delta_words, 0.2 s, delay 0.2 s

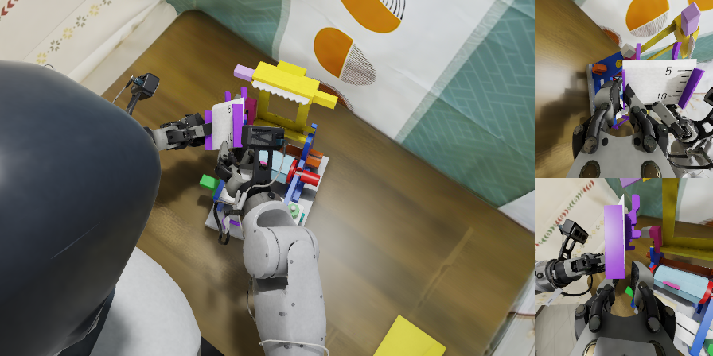R -68 885 376, -37 33 87, 84 51 17, 20. L -119 915 425, 82 40 41, 53 -80 -29, 4. Camera 1105, 0 94 33, 100 0 0

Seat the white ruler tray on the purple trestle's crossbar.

R left 5 down 3 away 11 tipaway 0 L right 0 tipaway 0 close 4
